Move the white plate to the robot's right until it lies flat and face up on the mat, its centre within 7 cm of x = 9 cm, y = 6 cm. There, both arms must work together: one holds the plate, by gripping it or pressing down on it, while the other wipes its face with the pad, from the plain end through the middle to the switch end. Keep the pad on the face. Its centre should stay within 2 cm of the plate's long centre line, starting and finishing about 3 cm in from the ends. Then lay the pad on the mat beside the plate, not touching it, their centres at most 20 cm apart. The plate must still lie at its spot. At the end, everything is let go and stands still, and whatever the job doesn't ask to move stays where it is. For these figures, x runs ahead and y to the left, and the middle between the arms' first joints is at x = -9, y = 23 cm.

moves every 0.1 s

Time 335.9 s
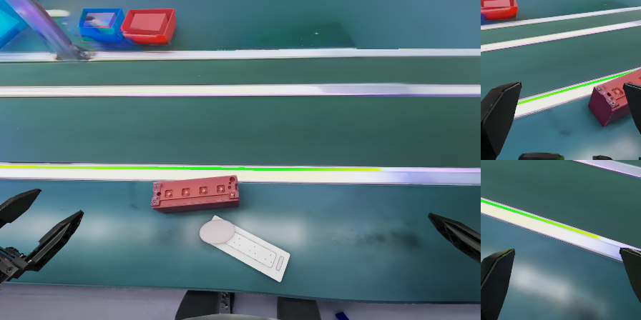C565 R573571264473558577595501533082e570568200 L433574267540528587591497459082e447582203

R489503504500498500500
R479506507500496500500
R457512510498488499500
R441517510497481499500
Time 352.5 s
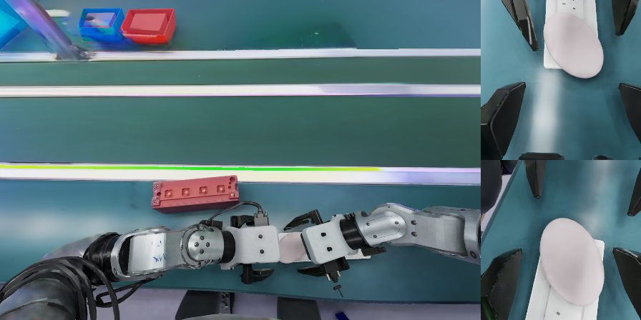C565 R524612250432571482477503597071e578541243 L515612250571570499502497400075e441579244

R498496504 L502498503
R498496505 L502498503
R498496505 L501497503
R498497502 L501497503
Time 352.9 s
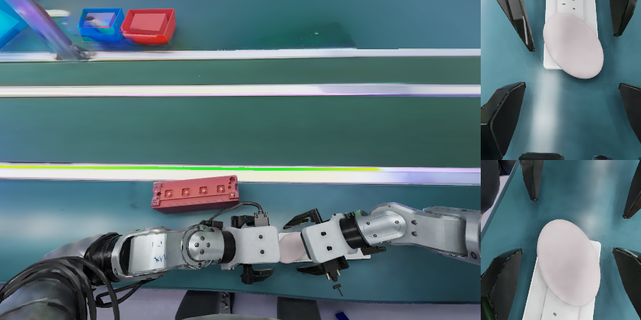C565 R524612251431570483477501597071e578541242 L515612250571570499502497400075e441579244

R499498501 L501498503
L501498502
hold
hold
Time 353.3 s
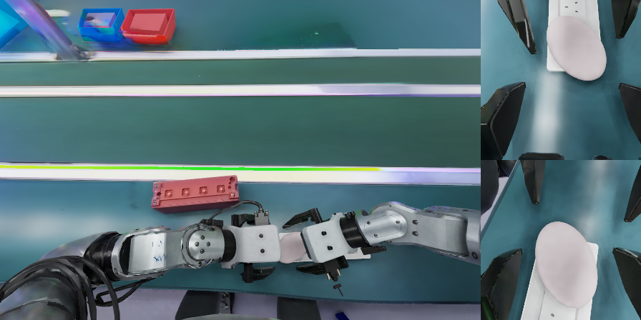C565 R524611251431570483477501597071e578542242 L515611251571570500502498400075e441579244

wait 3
R500503500500499500500
R500507499500497500500
R501509499
R500508499
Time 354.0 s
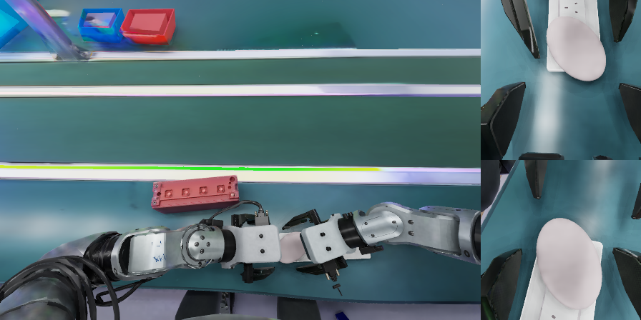C565 R524613251431570482475501597071e577543243 L515611251572570500502499400075e441578244

R500506500
R499505500
R500503500500500500494
R499501500500500500494
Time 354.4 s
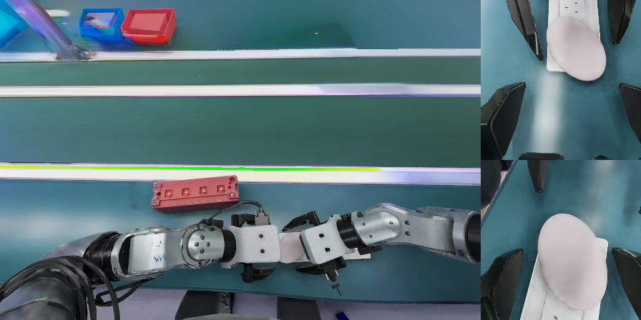C565 R524615250431570481474501597068e577544243 L515611251571570500502499400075e441578244

R499500500500500500488
R499500500500500500488
R500500500500500500488
R500500500500500500488
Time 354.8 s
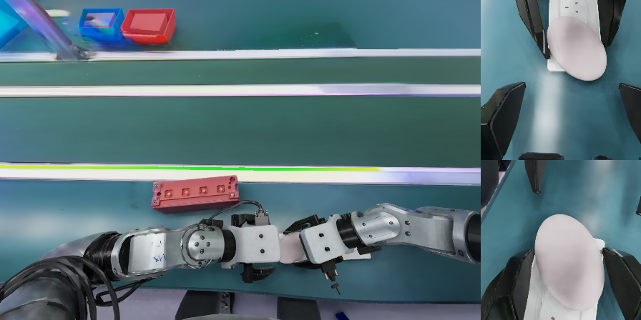C565 R524615251431570482475500597053e577544243 L515611251571570500502499400075e441578244

R500500500500500500488
R500501500500500500488
R500500500500500500488
R500500500500500499494
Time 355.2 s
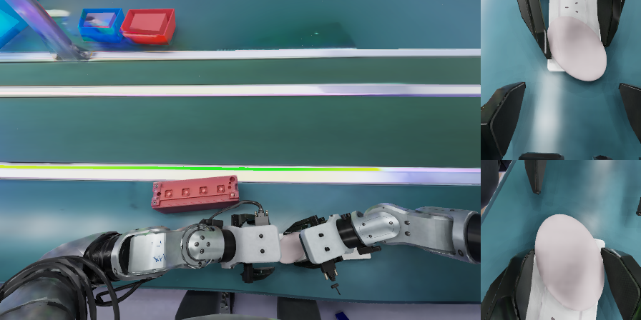C565 R524615251431570482475500597051e577544243 L515611251571570500502499400075e441578244

R500500500500500499494
R502500501500506500494
R505500502500513500504
R507500502499518500500 L506504499500499499500
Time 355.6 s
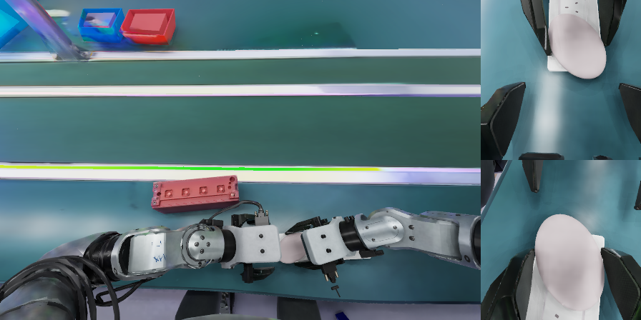C565 R525615251430570487482500598051e578543242 L515611251571570500501499400075e441579244

R507500503499521500500 L512508498
R506500503499518500500 L515512499500498500500
R505500503499515500500 L515512499499498500500
R503500501499509500500 L511511500
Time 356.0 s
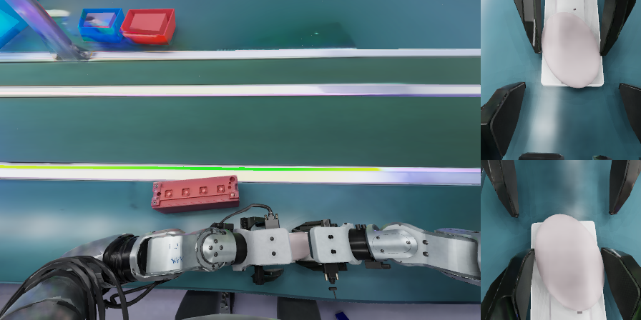C565 R527615252429570500500500600051e580542238 L520614250572569501503498400075e445581244

R501500500499505500500 L508510500
L506507500
L506506500
L504503501
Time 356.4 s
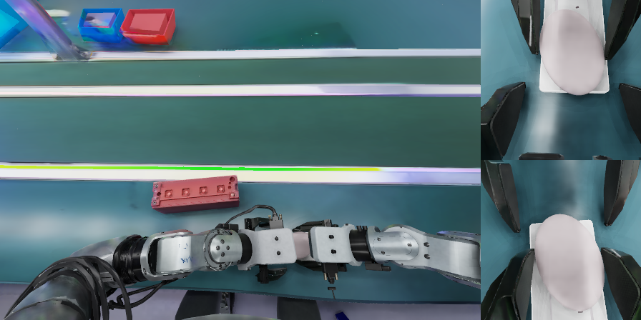C565 R527615252429570502503501600051e580542238 L522616250572569501503498400075e447582244

L501503500
L499503500500499501494
L500502499500499501494
L500502499500500501488e501499503
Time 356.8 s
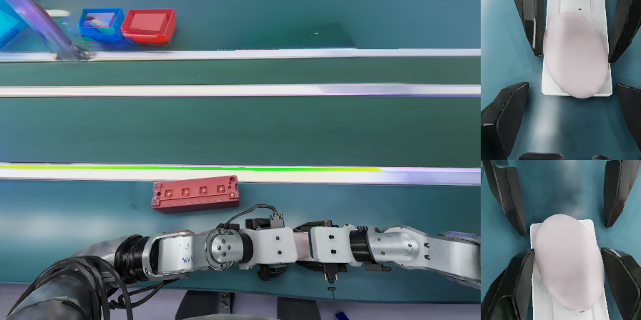C565 R527615252429570502504501600051e580542238 L522616251572569503504499400068e447582244

L499503498499500501488e500498503
L500502497499500500488
L500501499499500500488
L499501499499500501488
